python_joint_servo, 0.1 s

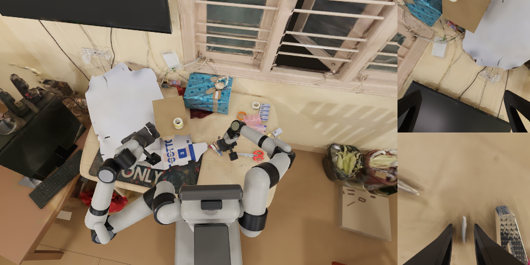R joints -44 35 -61 -86 -77 -61 -45, 400 -114 12, 1 1 -100, -34 94 0, 23. L joints 41 73 126 -140 30 -35 -92, 280 254 468, 77 2 -63, -35 85 -40, 89. Camera -153 21 1267, 47 2 -88, -1 -100 -2
right.servo_j([-0.776, 0.607, -1.066, -1.501, -1.342, -1.065, -0.780])
right.gripper.move(0.023)
left.servo_j([0.721, 1.274, 2.194, -2.441, 0.521, -0.610, -1.604])
left.gripper.move(0.089)

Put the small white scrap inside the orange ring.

right.servo_j([-0.776, 0.607, -1.066, -1.500, -1.341, -1.065, -0.780])
right.gripper.move(0.000)
